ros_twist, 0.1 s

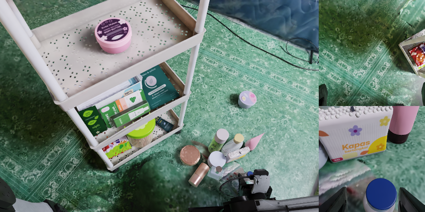R 154 -376 39, 88 1 -48, 1 -100 0, 53. L 269 395 489, 46 -1 -89, 2 -100 2, 98. Camera -35 -34 945, 49 -2 -87, -4 -100 0

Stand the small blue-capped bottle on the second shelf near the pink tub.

right_twist: {linear: {x: 0.000, y: 0.000, z: 0.000}, angular: {x: 0.00, y: 0.00, z: 0.00}}
right_gripper: {position: 0.052}
left_twist: {linear: {x: 0.000, y: 0.000, z: 0.000}, angular: {x: 0.00, y: 0.00, z: 0.00}}
left_gripper: {position: 0.098}
